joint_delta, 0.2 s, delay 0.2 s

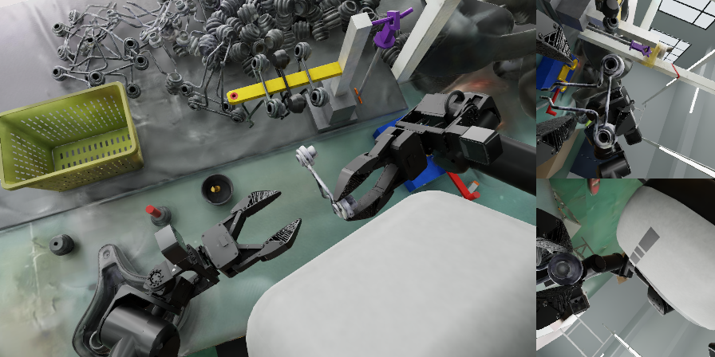R joints -25 -55 54 -92 -44 -68 77, 233 -97 324, -42 91 1, 65 30 70, 41. L joints 20 44 -25 -122 45 -1 -36, 272 -18 257, 28 -95 9, -90 -23 38, 67. Camera 152 58 894, 27 -9 -96, -30 -95 0

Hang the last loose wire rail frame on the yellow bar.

R500501500500500500500459 L481480479516468489486501
